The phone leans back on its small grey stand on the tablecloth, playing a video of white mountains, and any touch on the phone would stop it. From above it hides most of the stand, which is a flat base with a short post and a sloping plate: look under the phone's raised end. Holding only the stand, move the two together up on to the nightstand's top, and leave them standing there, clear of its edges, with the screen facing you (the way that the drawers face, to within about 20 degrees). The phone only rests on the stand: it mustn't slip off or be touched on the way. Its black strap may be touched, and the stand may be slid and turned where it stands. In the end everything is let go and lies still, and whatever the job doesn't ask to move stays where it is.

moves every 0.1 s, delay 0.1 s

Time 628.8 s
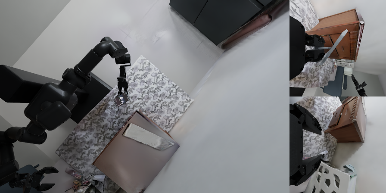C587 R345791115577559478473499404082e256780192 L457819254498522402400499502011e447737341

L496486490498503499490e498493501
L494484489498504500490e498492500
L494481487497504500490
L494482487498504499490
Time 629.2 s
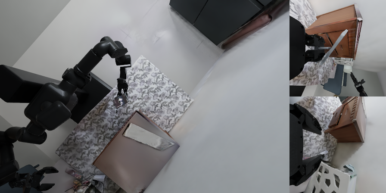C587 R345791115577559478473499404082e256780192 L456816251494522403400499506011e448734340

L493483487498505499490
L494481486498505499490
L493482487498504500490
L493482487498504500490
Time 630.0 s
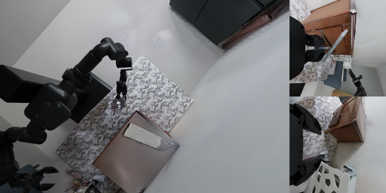C587 R345791115577559478473499404082e256780192 L452809245486522403401499514011e450727335

L493482487498504500490
L492482488498504500490e499489496
L493482487498504499490
L493482487498504499490
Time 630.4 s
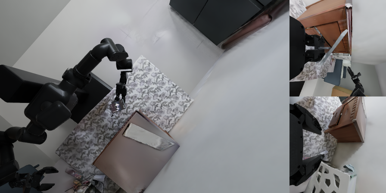C587 R345791115577559478473499404082e256780192 L450804241482521404402499519011e450723332

L493482487498505500490
L494486491498504500490
L495487492498503499490
L493485491498503500490
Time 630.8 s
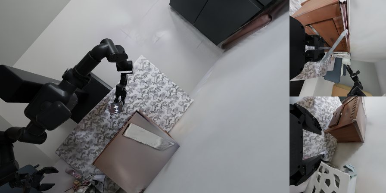C587 R345791115577559478473499404082e256780192 L449801238478521405403499523011e450720330

L493482488498504500490
L492482488498504500490
L492482488498504499490
L492482488498504499490
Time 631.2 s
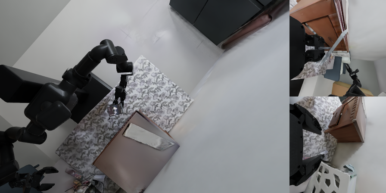C587 R345791115577559478473499404082e256780192 L447797234474521406403499526011e451716327

L493482488498504500490
L492483488498505500490
L494487492499503500490
L494486492499503499490
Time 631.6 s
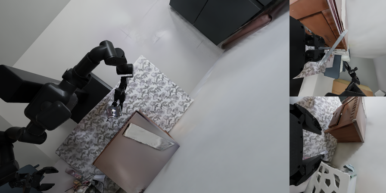C587 R345791115577559478473499404082e256780192 L445792231470521407405499530011e450713324

L493485491498503500490e496492498
L492483489498504500490e496492498
L492482489498504500490
L492481489498504499490
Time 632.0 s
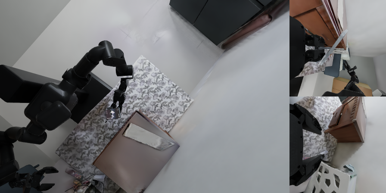C587 R345791115577559478473499404082e256780192 L444789228467521408406498533011e450710322

L492482489498504499490
L492483489498504500490
L492483489498504500490
L494487492499503500490
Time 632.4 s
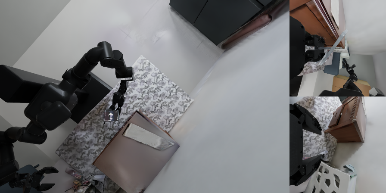C587 R345791115577559478473499404082e256780192 L442784224463521409407499537011e449706319

L494487492499503499490
L493485492498503499490
L491482490498504500490e495492499
L492483490498504500490
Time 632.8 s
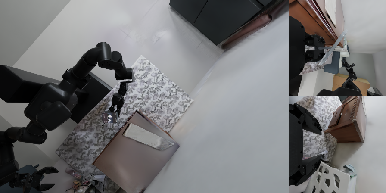C587 R345791115577559478473499404082e256780192 L441781222461521410408499540011e448703317

L492482489498503499490
L492483490498503499490
L491482490499504500490
L492483490499504500490
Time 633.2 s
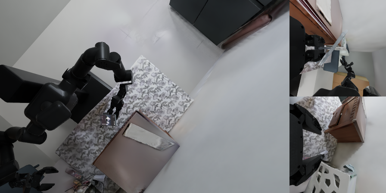C587 R345791115577559478473499404082e256780192 L439776218458521412410498543011e446700316

L494487493498503499490
L494488493498503499490
L494487491499503500490
L494484489499503499490
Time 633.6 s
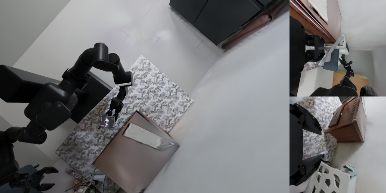C587 R345791115577559478473499404082e256780192 L437772215455521413411498546011e445698314

L493484489498504499490e496495500
L493484489498504499490e497496500
L495483488498503500490
L495483488498503500490
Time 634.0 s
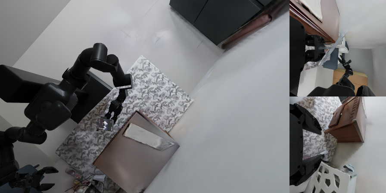C587 R345791115577559478473499404082e256780192 L436768211452521415413498549011e443696313

L494484489499504499490
L495489493499503499490
L498490491498503499490
L499491489499503499490
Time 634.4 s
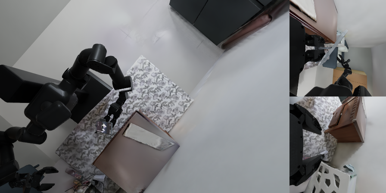C587 R345791115577559478473499404082e256780192 L435764208449520416414498552011e442694311

L499490486499504499490
L498489486499504499490
L499489485498504499490
L499489485498504499490e504503495
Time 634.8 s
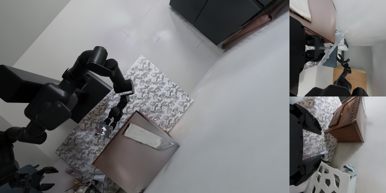C587 R345791115577559478473499404082e256780192 L435762203446521418417498555011e443694308

L499490486499504500490e504503495
L498489486499504500490
L500491485498504499490
L501493485498504499490
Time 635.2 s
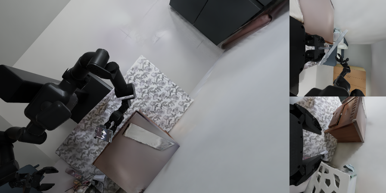C587 R345791115577559478473499404082e256780192 L436759198442520421419498559011e445694305

L503495485499503500490
L503495485499504500490
L503495485499504499490
L503495485499504499490
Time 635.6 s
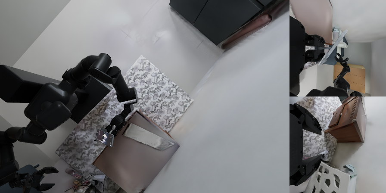C587 R345791115577559478473499404082e256780192 L437758192439520424422498562011e447696300

L502494485499504499490
L502494484499503500490
L500495490e505505495
L501497491498502499490e506507495
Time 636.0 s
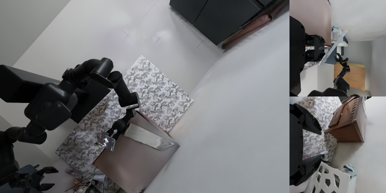C587 R345791115577559478473499404082e256780192 L439757187436521426424498565011e449698295

L504497488498503499490
L505497485499504500490
L504498485499504500490
L505498485498503499490
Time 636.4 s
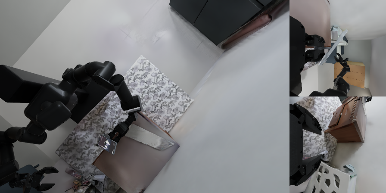C587 R345791115577559478473499404082e256780192 L441758183433520428426498568011e451700291

L505498485499503499490
L504497485499503500490
L504497485499503500490
L502497490
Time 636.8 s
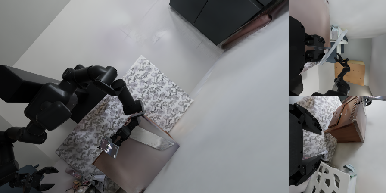C587 R345791115577559478473499404082e256780192 L444758178431520431429498570011e453703285

L502498490498502499490
L504498489498503499490
L505498486499503500490
L505498485499503500490
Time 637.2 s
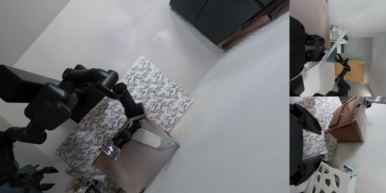C587 R345791115577559478473499404082e256780192 L446759174429520432431498572011e454707280

L505499485498504499490e505514487
L505499485498503499490e505515488
L505499485499503500490
L504498486499503500490
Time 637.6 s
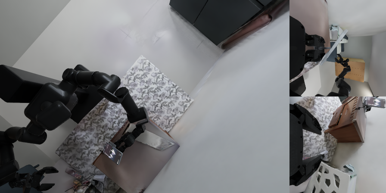C587 R345791115577559478473499404082e256780192 L449760169427520435433498575011e456712275

L505498486498503500490
L506499486498503499490
L506500486499503499490
L505500487
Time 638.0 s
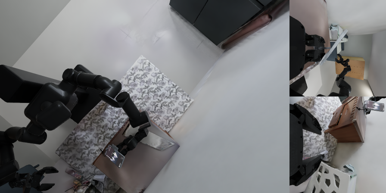C587 R345791115577559478473499404082e256780192 L452761164424520438436499577011e456717269

L504499488499502500490e503518490
L504499489499503500490e503519491
L504497490498503500490
L503498490
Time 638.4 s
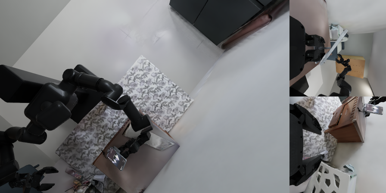C587 R345791115577559478473499404082e256780192 L454763160423521440439498579011e457723264

L500498493
L501497494
L502497494498502500490
L502498493
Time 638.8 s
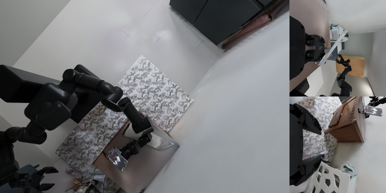C587 R345791115577559478473499404082e256780192 L456764158422521441440498580011e457727261

L501499494
L501498495e501511497
L501497495e501512497
L502496495498501500490
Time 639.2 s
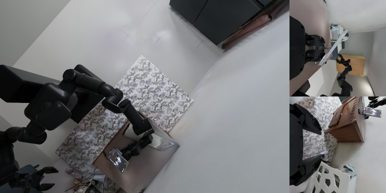C587 R345791115577559478473499404082e256780192 L456765156421520442441498580011e456731259

L502496496
L500497496
L500497496
L500497496
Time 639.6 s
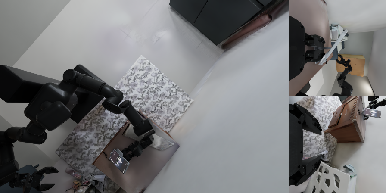C587 R345791115577559478473499404082e256780192 L458765155421520442441499581011e456734257

L500496496
L500496496499502500490e499511495
L500496496e498512494
L500495495
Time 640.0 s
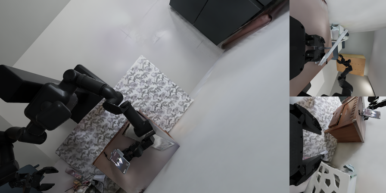C587 R345791115577559478473499404082e256780192 L459766155420521443442498581011e456737255

L499497496
L500497496
L500497496
L499496497
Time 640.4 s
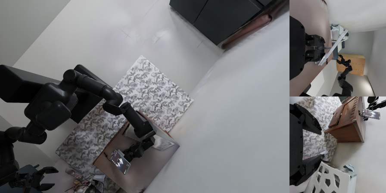C587 R345791115577559478473499404082e256780192 L459767154420520443442498581011e455740253

L498496498
L498495498
L498495498
L498495499
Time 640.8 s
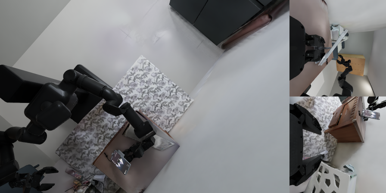C587 R345791115577559478473499404082e256780192 L459767153420520443442498581011e454741252

L498496499
L499497499
L500498500
hold
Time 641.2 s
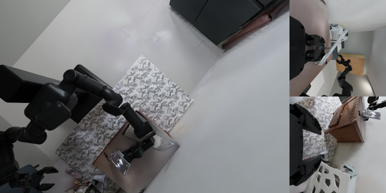C587 R345791115577559478473499404082e256780192 L459766153420520444442499582011e454741252

hold
hold
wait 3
L501501499
L502503498
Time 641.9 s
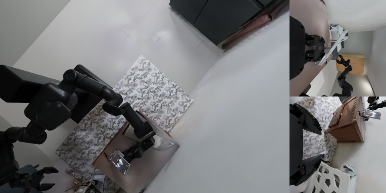C587 R345791115577559478473499404082e256780192 L459765153420520443442499582011e454740253

L501504498500499500490
L499504499e502502503
L500504500
L501503499
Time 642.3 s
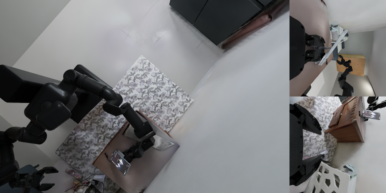C587 R345791115577559478473499404082e256780192 L459766152421520443441500581011e454741252

L500505499
L499505499501500500490
L499504500e502502504
L499505500
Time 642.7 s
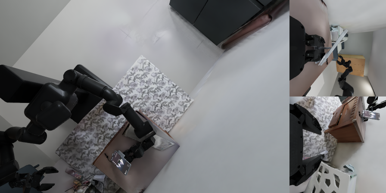C587 R345791115577559478473499404082e256780192 L460768152421520442441500581011e454743252

L500503500
L500505500
L499505500
L498505500
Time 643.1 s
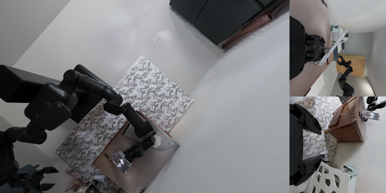C587 R345791115577559478473499404082e256780192 L460768152421520442441500580011e454744252

L498505500
L498505500
L498505500
L498505500
L498504500
L499504501
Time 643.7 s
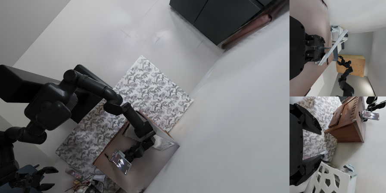C587 R345791115577559478473499404082e256780192 L460768152421519442441500581011e454744252

L499504501
L499503501
L499503501
L499503501
L500503501
L501503501
L501503501
L501502501
L501502501
L501502501
L501502500
L500502500
L500502500e503499505
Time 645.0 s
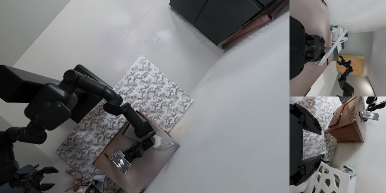C587 R345791115577559478473499404082e256780192 L460768152421520442441500581011e454744252

L500502500
L500502500
L500502500
L501502500
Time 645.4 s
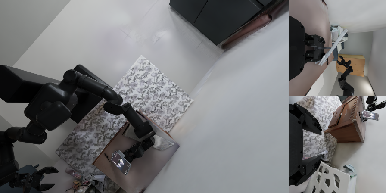C587 R345791115577559478473499404082e256780192 L460768152421519442441500581011e454745252

L501502500
L500502500e502498504
L500502501e503497505
L500502501
hold
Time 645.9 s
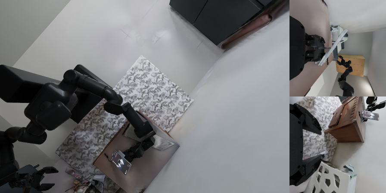C587 R345791115577559478473499404082e256780192 L460768152421519442441500581011e454745252

hold
hold
L501501500500499500514
L501499499
L501499499
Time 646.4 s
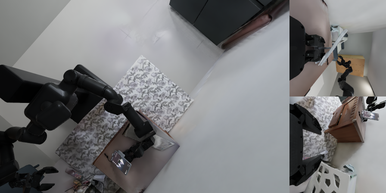C587 R345791115577559478473499404082e256780192 L460768152421519441440500580014e455745253

L501500499500500500496
L502499500500500500493
L502499500500500500494
L507498503
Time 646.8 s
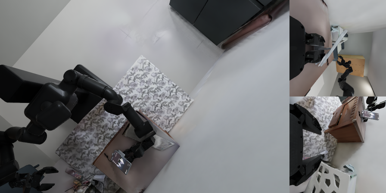C587 R345791115577559478473499404082e256780192 L460768152421519442441500580017e454745252

L511498506500498500500
L509498504e503501506
L510497506
L512496507500498501500
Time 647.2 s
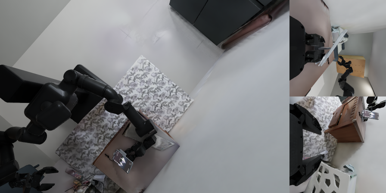C587 R345791115577559478473499404082e256780192 L463768154422520441440500580015e455745253

L514496508500497500500
L514495509499496500500
L510495506
L510494506499498500509
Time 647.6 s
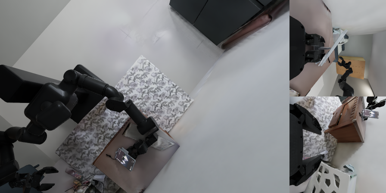C587 R345791115577559478473499404082e256780192 L467768157424520439437499578015e457745256

L511492506499498500509
L514491509499497500507
L515490509499496500500
L512490508499496500500
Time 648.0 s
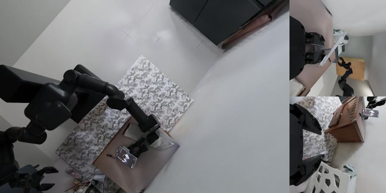C587 R345791115577559478473499404082e256780192 L471768160425520437435499576023e458744259

L511491507499497500500
L509491505e503500507
L507491504499498500540
L507489504498497501540
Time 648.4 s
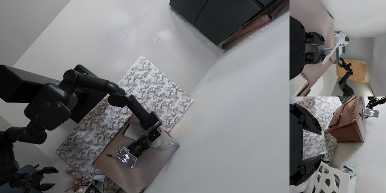C587 R345791115577559478473499404082e256780192 L474767162427521435433499574027e460743263

L507489504498497501540
L506489503498498500533
L506490503499498500521
L506490503499498500513
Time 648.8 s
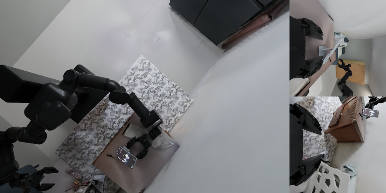C587 R345791115577559478473499404082e256780192 L476766164429521433431499572073e461742266

L505491503499498500505
L505492502
L504492502
L504492502
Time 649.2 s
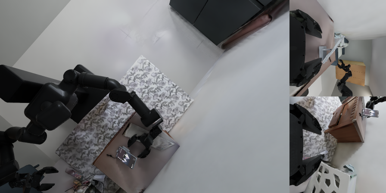C587 R345791115577559478473499404082e256780192 L478765165430521431430499571083e462741268

L504492502498499501500
L504492502
L504491501498498500500
L503491501
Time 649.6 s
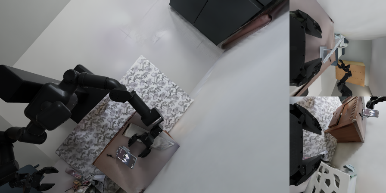C587 R345791115577559478473499404082e256780192 L479764166431520431429499571083e462741269

L504491501
L504492501
L503492501499499500500
L502492501
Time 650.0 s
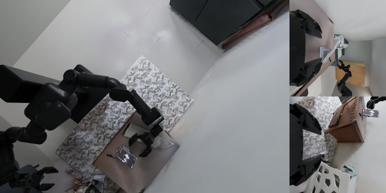C587 R345791115577559478473499404082e256780192 L480763167431520430429499570083e462740270

L504492502499498500500
L504493502
L503493501
L502493499
